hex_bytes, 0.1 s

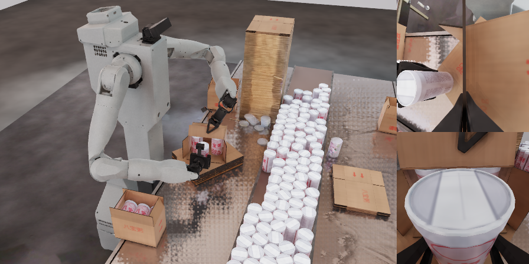R 24 1201 1528, 21 24 95, 97 1 -22, 63. L 55 1124 1650, -56 78 -27, 16 43 89, 3. Camera 1353, 0 56 83, 100 0 0

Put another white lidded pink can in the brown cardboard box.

7CD81C8868167F27FB756800800800800800800FFF
